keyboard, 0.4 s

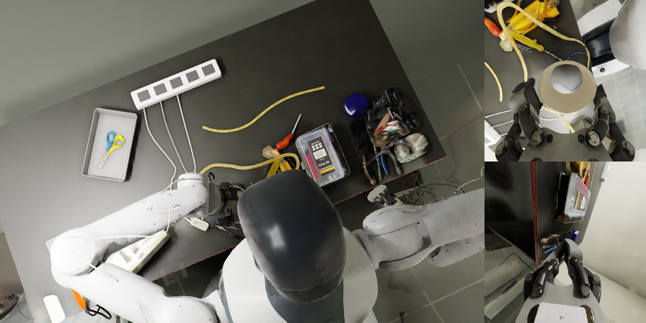R 373 1705 242, -54 54 64, -36 -84 40, 0. L -16 1675 194, 42 91 -1, 0 -1 -100, 99. Camera 1800, 0 98 19, 100 0 0

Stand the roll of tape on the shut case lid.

L> d81 r2 w54 q4 x41
